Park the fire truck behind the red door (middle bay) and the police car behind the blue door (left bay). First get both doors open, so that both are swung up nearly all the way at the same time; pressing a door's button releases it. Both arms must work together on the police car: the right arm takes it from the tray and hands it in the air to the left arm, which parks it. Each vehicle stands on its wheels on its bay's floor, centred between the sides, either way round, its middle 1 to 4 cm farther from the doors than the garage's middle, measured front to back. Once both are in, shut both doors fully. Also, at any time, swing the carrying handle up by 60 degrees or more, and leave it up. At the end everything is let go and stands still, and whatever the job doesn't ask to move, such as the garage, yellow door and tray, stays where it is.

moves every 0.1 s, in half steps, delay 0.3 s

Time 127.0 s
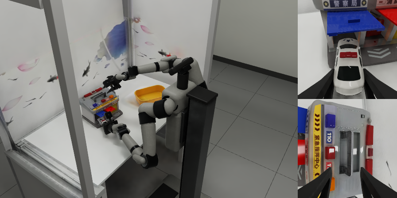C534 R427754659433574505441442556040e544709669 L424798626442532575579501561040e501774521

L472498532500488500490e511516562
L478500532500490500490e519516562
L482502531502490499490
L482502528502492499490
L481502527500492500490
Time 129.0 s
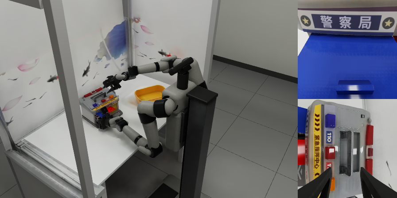C534 R427754659433574505441442556040e544709669 L415801639432533565569501572054e508781545

L528512471500508500500
L522504476503510500500e522500470
L520498483504512502500e516498473
L512500490501510502460
L506500495501508502460
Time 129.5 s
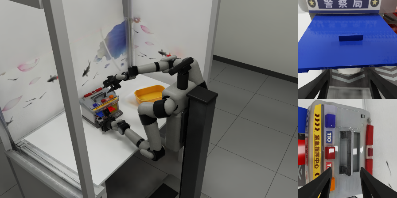C534 R427754659433574505441442556040e544709669 L420802634436532570574500567054e511781540

L503496497503508500460
L504494499503508500481
L503496500
hold
L489496509
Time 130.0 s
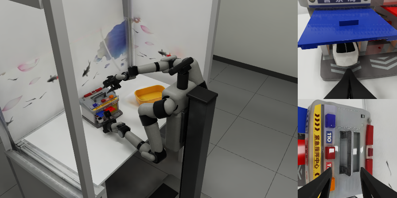C534 R427754659433574505441442556040e544709669 L422802632442531575579500561000e512781536

L480496520504498502500
L474496525505496503500
L474494528505496503500
L475494526504496505500
L474494525504496505500
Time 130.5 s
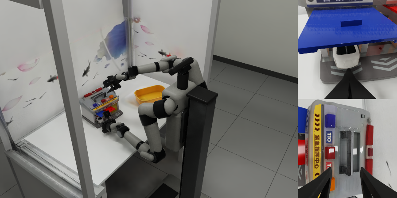C534 R427754659433574505441442556040e544709669 L420802634441529576579500561000e510781538

L474494525507496505500
L472494526507496505500
L474496528504496505500
L474494528504496505500
L486494517
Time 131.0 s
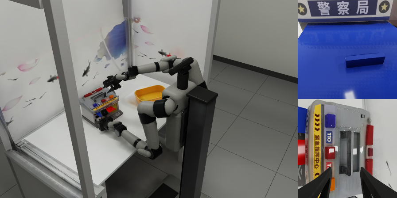C534 R427754659433574505441442556040e544709669 L414803640439525575578500563000e506780544

L495496507
L506498492500504500500
L516500481500508500500
L522502476499512498500
L519506470499512498500
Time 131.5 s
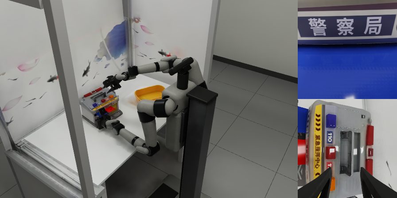C534 R427754659433574505441442556040e544709669 L411801644438522575577501564000e504780547

L521504472499512498500
L522504473499510498500
L524500466497514497500
L524500458496516498500
L529494438493518498500
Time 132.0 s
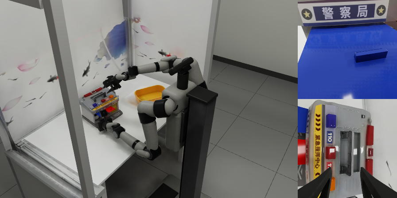C534 R427754659433574505441442556040e544709669 L416801638446522581583501555000e506780538

L538492428492522494500
L530492437490518495500
L524498458492514497500e498480446
L518498484497508497500e495486470
L505500493
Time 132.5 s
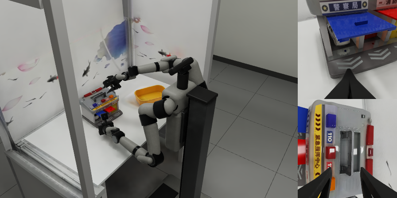C534 R427754659433574505441442556040e544709669 L422799623460529587591502541000e508778525

hold
hold
hold
R486506502 L507486505502498499540
R474514504 L515472511503498500540
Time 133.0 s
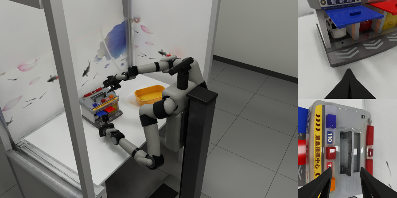C534 R427754659433574505441442556040e543709668 L424799621464530588593501538000e508776519

R453524501500502500500 L527450522504496502540
R435528495 L535442528506494500538
R444530487 L537434531506494500525
R463530484 L533436527504494502511e496498501
R474532488 L526444530504492502500e490498506
R478532493 L521456534503492500500
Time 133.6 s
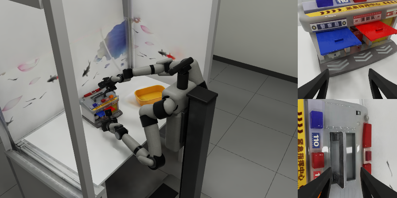C534 R417761663434574509443442558040e536713665 L431787626461528588591500541066e509776520

R485528486500498500486 L501474541501486502500
R493522482498498501486 L482488547503480503500
R497510484498496501493 L478504542501480502500
R499504493 L479514534498482501500e487506543
R498498494501496502474 L486518520501488502500e495504525
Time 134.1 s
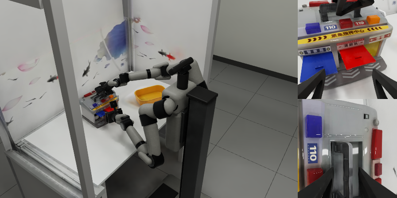C534 R413769661434574508442443558025e531717661 L435779636452525584587499550067e508777525

R497498497503498500474 L494524508501494502500
R499502493502498499487 L493528501498494501500
R499504490499498498492 L493532501498492501500
R499504490499496498492 L491528505501490502500e524508525
R499504490499496498492 L488524508501490502500e526508530
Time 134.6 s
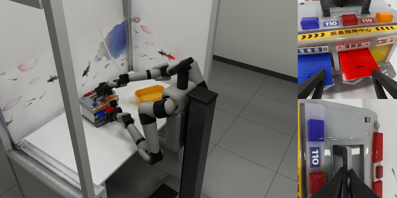C534 R412768662433573509443441557009e531718661 L433786640445526579582499557067e508779533

R508514491 L489522512503490500500
R513524491 L490526513502492499500
R519534494 L487524516500490500500
R523540493 L482518518501490502500e517504544
R529550497 L481514521501490502500e519504550
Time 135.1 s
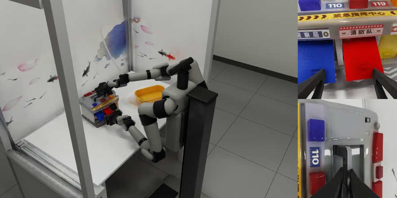C534 R412768661432573508443441557008e531718661 L430794642439526575577499563067e512781538

R531560497496500493492 L483514520503490500500
R530558498498500491491 L488510510500494500500
R529556496497500490491 L493500504
R529556496495500488491 L496494501
R529556496495500488491 L496494501
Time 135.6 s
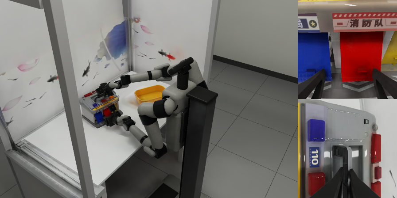C534 R413768660429570508445438555009e533720662 L427799646434527570573499569067e514781546

R529556496495500488491 L497496500
R529556496495500488491 L497494500
R529556496495500488491 L497496500
R529556496495500488491
R529556496495502488491
R529556496495502488491
R529556496495500488491
R530556495495500488491 L494498505
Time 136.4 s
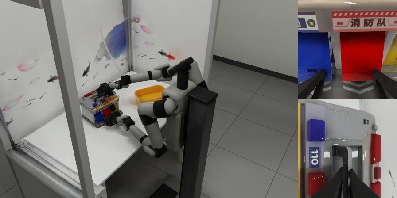C534 R413768660428569508445437555009e533720662 L426799646434526570572500569067e513781548

R531558497495500488491 L486496512500500503500
R531560497494502487491 L480498517
R531560497495502485491 L482506516e503498531
R531560497495502485491 L482504516e507498533
R530560495494500487491 L480504514
R532560494494500487491 L480504514
R530560492494500487491 L479500515
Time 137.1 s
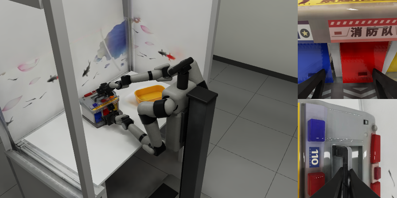C534 R413768661428569508446437555009e533720662 L423799649433525570572501569067e512781551

R530560492494500487491 L485500510
R531562490494498484491 L490500503
R531562487493498485491 L489498499500494500500
R531562487493498485491 L489498499500490500500
R531562484493498485491 L489498499500488500500e518498527
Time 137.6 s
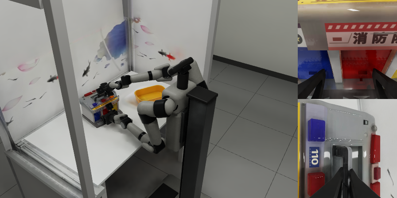C534 R413768661428568509447436555009e533720662 L421799652433525570572500569067e512781555

R531562484493498485491e506514500 L490498498500492500500e506498516
R531564484491498484491 L489500496500490500500
R531564481491498484491 L489500496498492501500
R531562481491498484491 L489500496
R521548482491498484491 L501496483498512501522
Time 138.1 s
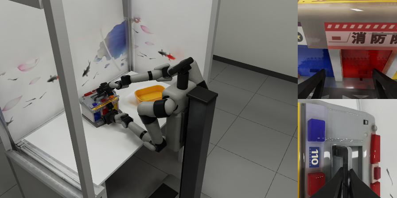C534 R413768662427568510447436555009e533720662 L421799652429525566568499574068e514781557

R510530481491498484491 L517496470498528501522
R501516483493498485491 L527490458499534498513e508506430
R494500490495500488491 L530490456497528497500e511504433
R498500491496500493518 L529494451496526495500
R502500493499500496518 L530492453495526497500
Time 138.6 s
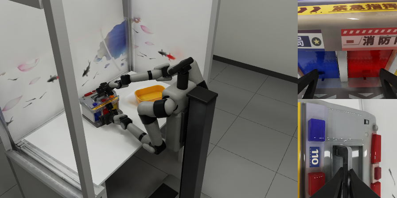C534 R413768662431572508444439556009e532719662 L422796648438524575577501564089e513781550

R503500497500500500515 L529486451495526497500
R501496502 L530486453496528495500
R510484502 L528488452495526497500
R517474504 L530488453495526497500
R522470507 L525494473497518497500
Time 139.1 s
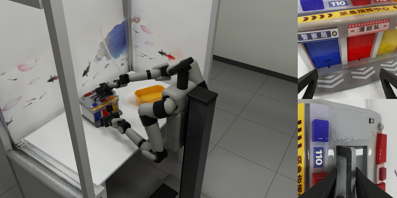C534 R413769660433574507442442557025e531718662 L428791635455527585589501546089e514781535

R526472515 L513502491499506498500
R530456511503502500540 L512504505
R538444510503502500540 L508504503e491494489
R543430513504502499540 L507504502e490494488
R546426513503504500530 L507504502
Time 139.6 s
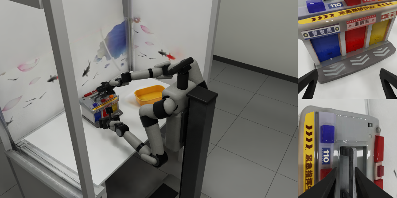C534 R417764657433574504441443558039e535715664 L431789629464530589593503537089e513779527

R537438516503504500519 L503502500
R527454513503504500507
R515472514
R505484512
R501490510
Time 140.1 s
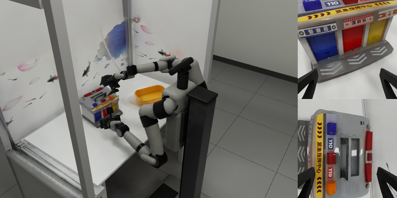C534 R427750657434575505441444557088e542708668 L432790629465530589593501536089e513779526

R501490510
R501490510
R501490510
R502492509
R501496504
hold
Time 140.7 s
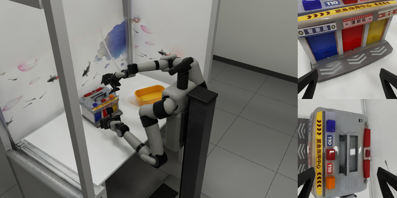C534 R427749658434575506441443558088e543707669 L432790629465530589593501536089e513778525

hold
hold
hold
hold
hold
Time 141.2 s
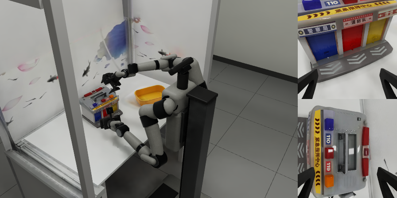C534 R427749658434575506441443558088e544706669 L432790629465530589593501536089e513778525

hold
hold
hold
hold
hold
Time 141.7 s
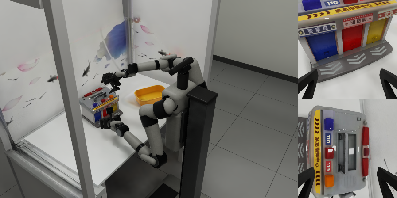C534 R427749658434575507441443558088e544706669 L432790629465530589593501536089e513778525

hold
hold
hold
hold
hold
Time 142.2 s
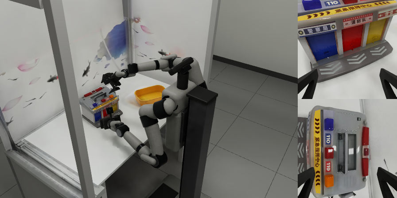C534 R427749658434575507441443558088e544706669 L432790629465530589593501536089e513778525

done
